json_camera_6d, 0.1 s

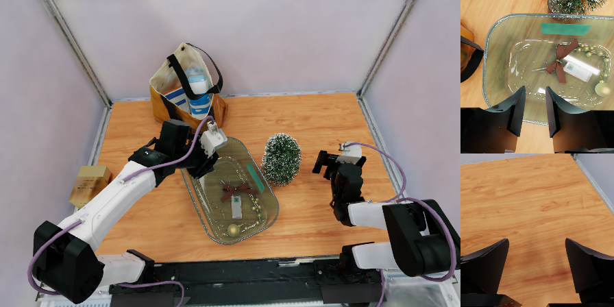R 358 23 921, 18 -68 71, 98 15 -11, 88. L -64 31 811, 63 -1 78, 50 77 -40, 31. Camera 872, -2 -55 -83
{"right": {"position": [0.358, 0.023, 0.921], "rotation": [0.032, -0.720, -0.693, 0.983, 0.148, -0.108], "gripper": 0.088}, "left": {"position": [-0.064, 0.031, 0.811], "rotation": [0.592, -0.642, -0.487, 0.504, 0.767, -0.397], "gripper": 0.031}}

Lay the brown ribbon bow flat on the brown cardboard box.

{"right": {"position": [0.358, 0.023, 0.921], "rotation": [0.032, -0.720, -0.693, 0.983, 0.148, -0.108], "gripper": 0.088}, "left": {"position": [-0.025, 0.060, 0.805], "rotation": [0.679, -0.549, -0.488, 0.261, 0.802, -0.538], "gripper": 0.030}}
